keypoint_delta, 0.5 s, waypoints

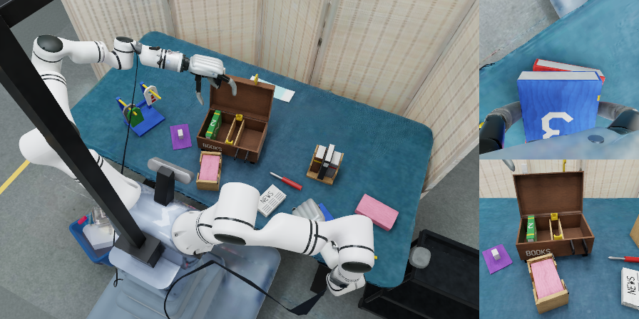R 236 1116 433, 15 98 9, -51 0 86, 75, tips -5 79 139, -13 142 153, -15 87 76, -34 78 72, -51 80 66. L -64 849 759, 30 75 -59, 95 -25 17, 95, tips 6 67 144, 16 153 150, 21 87 84, 37 78 73, 54 80 67. Camera 1155, 1 85 53, 100 -1 0

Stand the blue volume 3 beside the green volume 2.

R499489501474499539522499458r500500500 L500500500491503498509498502t500500500i500500500
